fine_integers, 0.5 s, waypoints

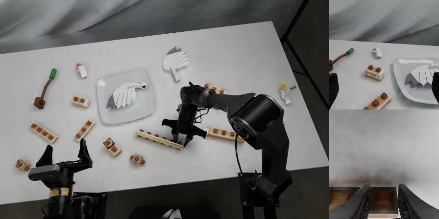R 196 -55 20, -45 22 -86, -44 -90 1, 30. L 180 306 193, 99 4 -16, 4 -100 4, 100. Camera -20 -13 840, 40 1 -92, -11 -99 -6
19648,-5513,2039,-28542,6600,7732,2964,18040,30628,19324,23874,976,20315,9980

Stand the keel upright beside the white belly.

19537,-5425,1703,-28426,6660,7683,2541,18043,30621,19332,23867,983,20311,9980
